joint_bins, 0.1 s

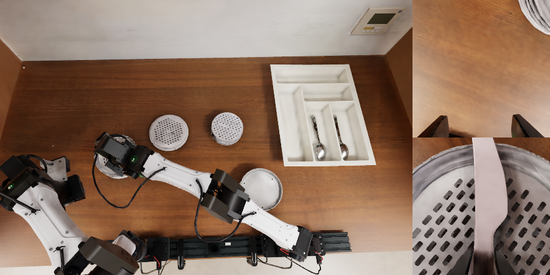R joints 64 152 136 -38 6 7, 304 327 72, 35 49 -80, 81 -59 -1, 14. L joints 47 74 60 -68 4 27, 164 414 155, 12 3 -99, 36 -93 1, 41. Camera 35 45 931, 36 -3 -93, -3 -100 2

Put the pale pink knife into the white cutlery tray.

127 126 129 124 128 128 0 128 128 128 128 128 128 113
